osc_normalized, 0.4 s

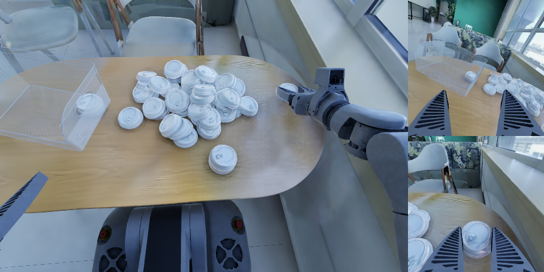R 684 -421 63, 83 -1 -56, -1 -100 1, 65. L 358 250 186, 93 -2 -35, 10 -94 32, 119. Camera 254 -87 545, 48 -5 -88, -6 -100 3

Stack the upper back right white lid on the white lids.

[-0.285, 0.318, 0.177, 0.000, 0.000, 0.018, 0.09, 0.000, 0.000, 0.000, 0.000, 0.000, 0.000, -0.98]
